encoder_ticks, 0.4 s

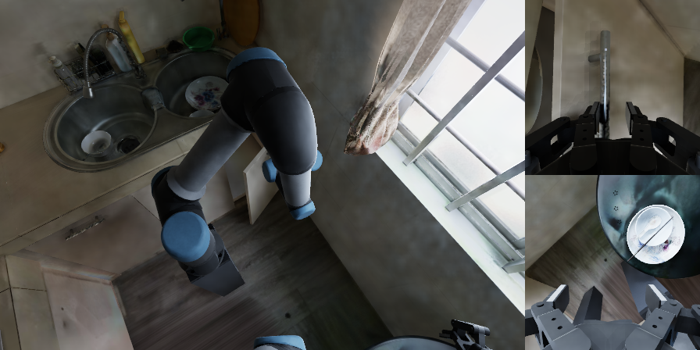R joints -205 -117 116 -88 -89 17, 326 -249 1078, 1 1 -100, -66 -75 -1, 85. L joints -187 -49 130 -165 -50 -29, 451 486 670, 0 65 -76, 34 -72 -61, 30. Camera 80 -2 1678, 23 38 -89, 86 -51 0
-282,713,3366,1043,1032,2238,85,-85,1491,3529,176,1476,1713,30

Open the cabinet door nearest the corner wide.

-282,713,3366,1043,1032,2238,85,-141,1457,3497,285,1467,1539,30
